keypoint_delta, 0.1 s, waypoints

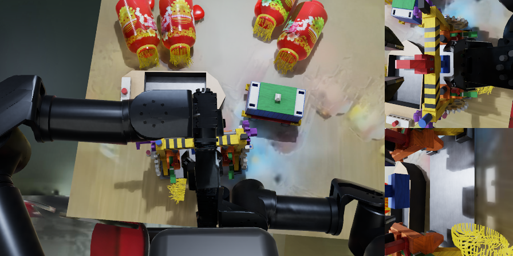R 24 1027 180, -5 73 68, -100 0 -7, 64. L 22 864 213, 0 99 17, -100 1 -6, 36. Camera 1162, 0 97 24, 100 0 0

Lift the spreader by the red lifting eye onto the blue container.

R501491490504502499495501499 L501500501494499498503500498
